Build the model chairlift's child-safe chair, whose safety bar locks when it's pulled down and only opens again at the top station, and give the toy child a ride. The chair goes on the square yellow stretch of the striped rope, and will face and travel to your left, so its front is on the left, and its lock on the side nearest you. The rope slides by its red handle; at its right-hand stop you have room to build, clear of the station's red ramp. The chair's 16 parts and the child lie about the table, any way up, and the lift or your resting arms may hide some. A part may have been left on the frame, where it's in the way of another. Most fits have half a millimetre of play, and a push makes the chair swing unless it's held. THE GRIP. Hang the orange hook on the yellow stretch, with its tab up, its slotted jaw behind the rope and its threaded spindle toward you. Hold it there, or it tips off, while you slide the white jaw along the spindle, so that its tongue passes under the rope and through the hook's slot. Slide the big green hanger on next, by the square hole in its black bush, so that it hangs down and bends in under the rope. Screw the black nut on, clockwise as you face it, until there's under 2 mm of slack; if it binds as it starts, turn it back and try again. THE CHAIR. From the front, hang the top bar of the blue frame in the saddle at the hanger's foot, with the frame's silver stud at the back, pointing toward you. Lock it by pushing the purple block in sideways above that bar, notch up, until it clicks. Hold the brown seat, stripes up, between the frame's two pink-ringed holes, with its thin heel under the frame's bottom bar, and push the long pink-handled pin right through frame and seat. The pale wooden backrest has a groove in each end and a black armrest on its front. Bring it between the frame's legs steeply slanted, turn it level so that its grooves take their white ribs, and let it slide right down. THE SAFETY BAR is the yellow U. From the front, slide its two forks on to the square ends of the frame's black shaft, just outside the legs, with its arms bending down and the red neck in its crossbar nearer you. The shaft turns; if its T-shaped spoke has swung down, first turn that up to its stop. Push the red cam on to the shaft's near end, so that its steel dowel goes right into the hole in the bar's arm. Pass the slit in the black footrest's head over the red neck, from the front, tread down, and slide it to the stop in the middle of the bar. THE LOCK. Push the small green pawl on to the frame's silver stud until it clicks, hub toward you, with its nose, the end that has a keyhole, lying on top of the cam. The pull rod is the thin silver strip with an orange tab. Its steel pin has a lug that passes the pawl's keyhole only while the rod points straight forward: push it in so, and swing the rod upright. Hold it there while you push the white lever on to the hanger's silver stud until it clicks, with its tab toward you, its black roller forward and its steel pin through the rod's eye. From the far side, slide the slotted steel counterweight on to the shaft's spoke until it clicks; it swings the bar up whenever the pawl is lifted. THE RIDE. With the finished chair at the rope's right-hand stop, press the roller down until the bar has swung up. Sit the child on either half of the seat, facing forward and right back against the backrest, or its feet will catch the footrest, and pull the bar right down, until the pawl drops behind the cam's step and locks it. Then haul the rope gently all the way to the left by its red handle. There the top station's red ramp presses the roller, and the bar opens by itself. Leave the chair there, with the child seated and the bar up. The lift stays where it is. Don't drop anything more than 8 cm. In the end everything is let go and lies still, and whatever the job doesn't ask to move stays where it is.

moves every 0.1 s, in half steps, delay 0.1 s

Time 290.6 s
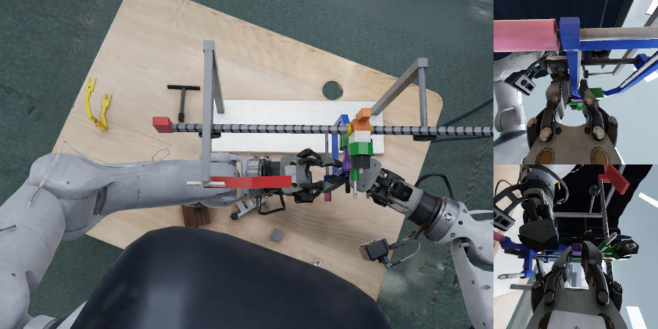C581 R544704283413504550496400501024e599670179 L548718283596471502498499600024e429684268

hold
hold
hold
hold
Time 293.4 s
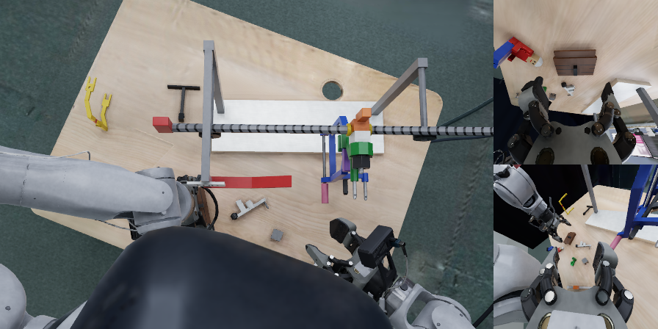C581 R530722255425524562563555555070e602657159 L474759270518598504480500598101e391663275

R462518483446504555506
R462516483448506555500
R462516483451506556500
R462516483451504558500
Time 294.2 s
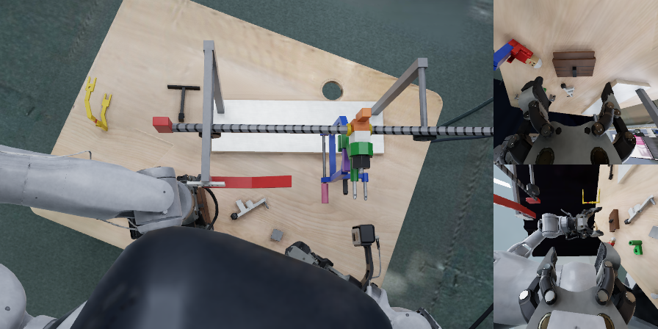C581 R516728248419499559494600493076e594671162 L474760270518598504480500598101e391663276

R480508493480502532500
R484506494484502525500e475524492
R491504498493502512500e483514490
R496502499
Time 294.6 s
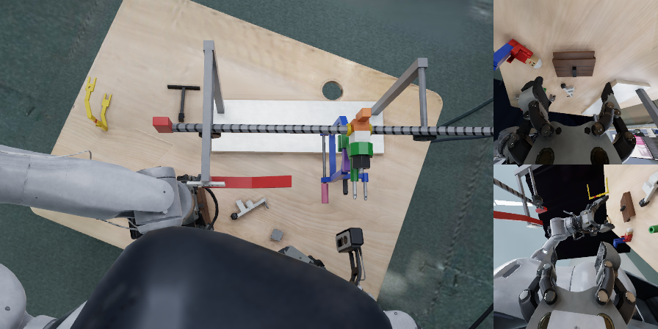C581 R513729247421492561476595481076e591676163 L474760270518598504480500598101e392664276

hold
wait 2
L504516501501498498500
L509534502502498493500
L506544498
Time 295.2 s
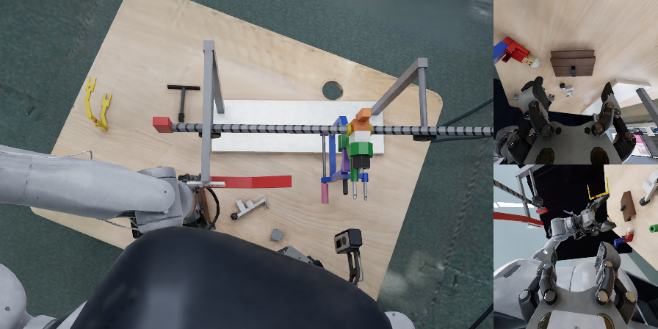C581 R513729247421492561476595482076e590676162 L476762271521598505479499598101e392665275

L503542497499500498500
L506534498
L504532499
L501518498500500500460
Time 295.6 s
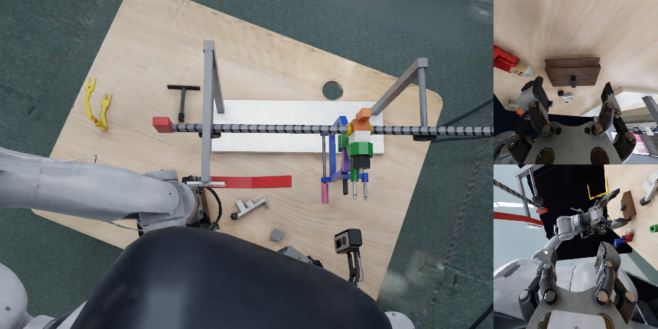C581 R513729247421492561476595482076e590676162 L477770272522597505479500598101e394667274

L499506496500500500460
L497502497500500500460
L497502497498500501460
L497502497498500501460
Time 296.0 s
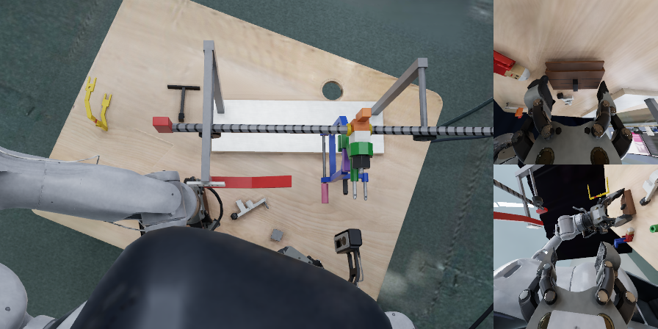C581 R513729247421492561476595482076e590676162 L477770271523597505479499598085e395668274

L497502497498500501460
L497492497
L498482499
L498462501
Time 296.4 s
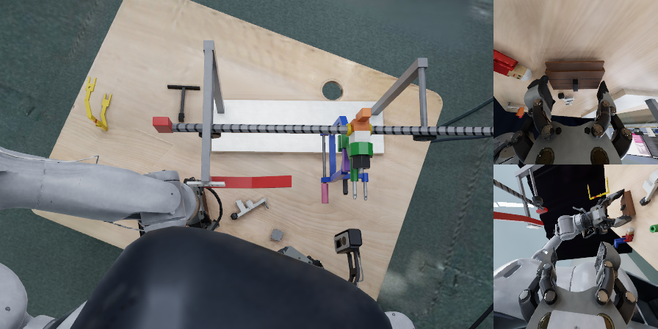C581 R513729247421492561476595482076e590676162 L477769271522597504480500598085e394667274

L501448502
L503464503e486494495
L503486503e494502491
hold
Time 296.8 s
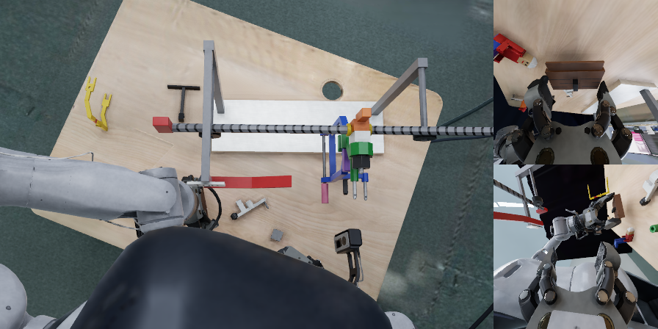C581 R513729247421492561476595482076e590676162 L477763271522597504480500598085e392666274

hold
hold
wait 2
L514484492500500485490
L529468484498502469490
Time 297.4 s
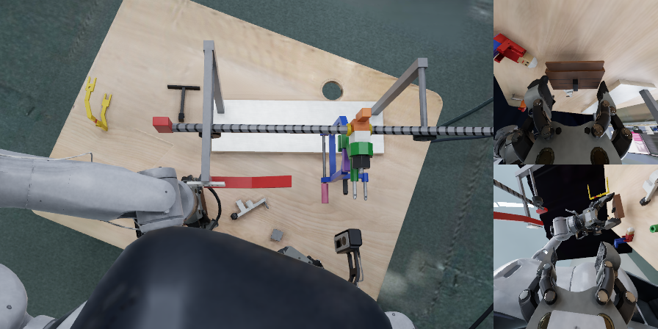C581 R513729247421492561476595482076e590676162 L478761271526596505480501598085e389664273

L543446474495506450490
L552432470493506436490
L556424462491506428490
L560420460490506424490
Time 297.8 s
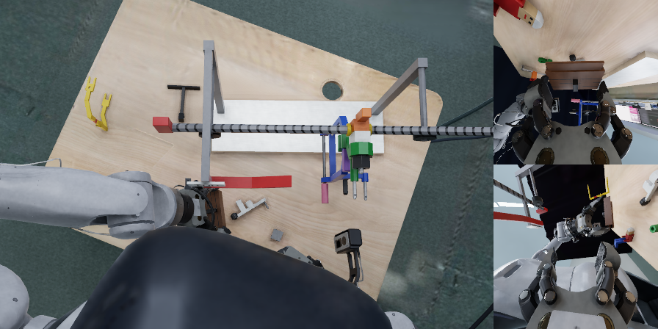C581 R513729247421492561476595482076e590676162 L491747265566575498488512599085e381661268

L558420462493506425490
L555426465493506427490e495528466
L550438468493506436490e511542470
L545448474494504446490
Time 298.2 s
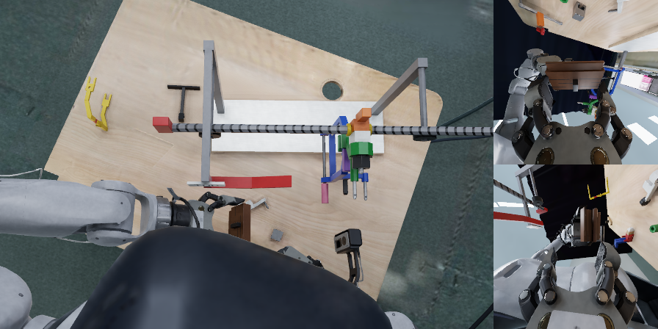C581 R513729247421492561476595482076e590676162 L503730257595530491503520598085e379662263

L534462481496504460490
L527472485496502470490
L513488495498500484490
L505498497
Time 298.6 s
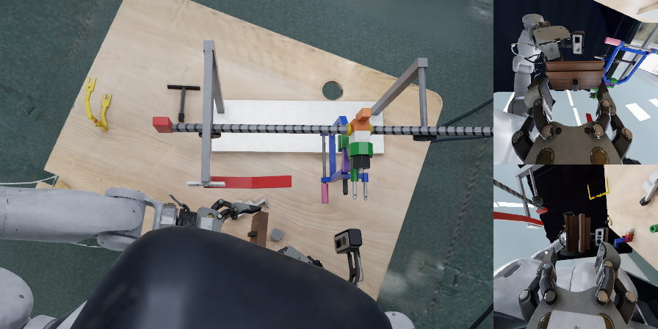C581 R513729247421492561476595482076e590676162 L509723254599508489509521597084e382668261

hold
hold
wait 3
R487500512
R471498524
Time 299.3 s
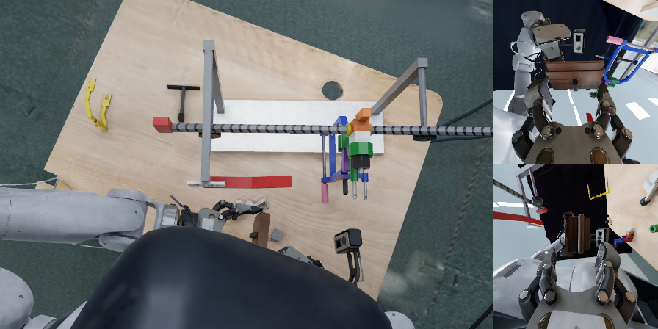C581 R513729248421492561476595482076e589677163 L509723254599508489509521597084e382669261

R466496529
R469496525502500501500
R478496518
R483500513
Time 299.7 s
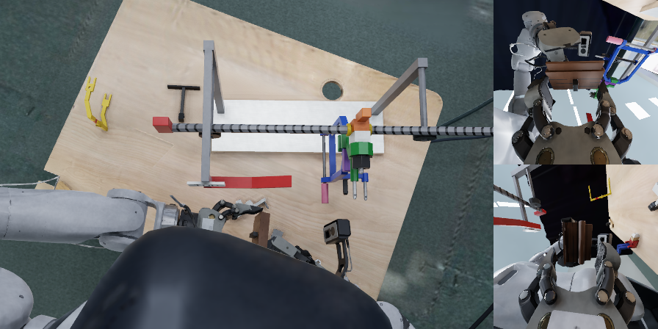C581 R507729253422491561475595483076e587680164 L509723254599508489509521597084e382669261

R485500512
R484500510
R490500509
R489500507
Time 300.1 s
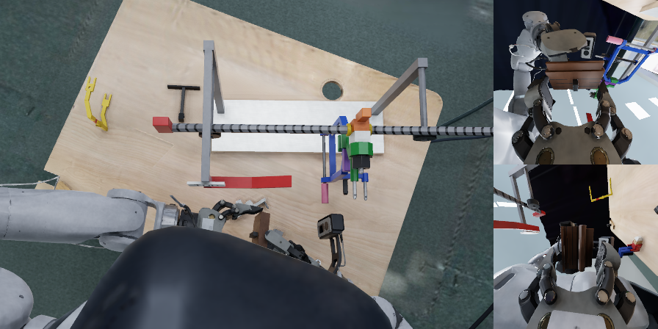C581 R504728255422491561475595483076e585682165 L509723254599508489509521597084e382669261

R487500507e489508497
R486500508e487510499
R491500506
R497500503500500500460
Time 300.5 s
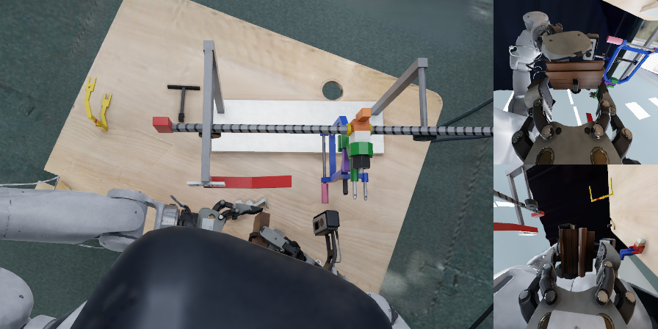C581 R502728256422491561475595483076e584683166 L509723254599508489509521597084e382669261

R501502502499500498460
R501502502499500498460
R501500502500500500460
R501500502500500500460
